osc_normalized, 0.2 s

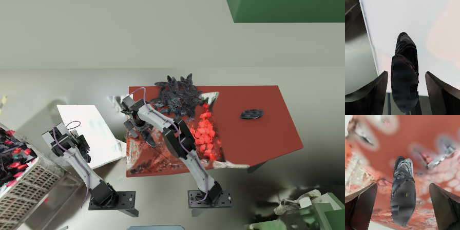R 337 101 44, 15 12 -98, 64 -76 0, 84. L 334 531 -219, 21 7 -98, 53 -84 6, 60. Camera -141 -41 969, 54 -2 -84, -2 -100 1

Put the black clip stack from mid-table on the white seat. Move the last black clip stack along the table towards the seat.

[0.022, -0.068, 0.136, 0.011, -0.027, -0.065, -0.93, 0.003, -0.034, 0.184, 0.020, -0.017, 0.012, -0.39]
